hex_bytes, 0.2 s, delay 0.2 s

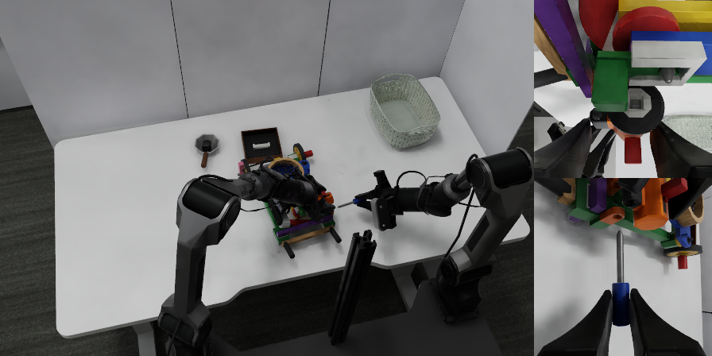R 240 1160 764, -67 62 40, -25 -70 66, 13. L 144 1136 749, 68 69 25, -35 0 94, 48. Camera 1231, 0 81 58, 100 0 0

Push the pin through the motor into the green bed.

800800800800800800FFF81680B813800800800F53
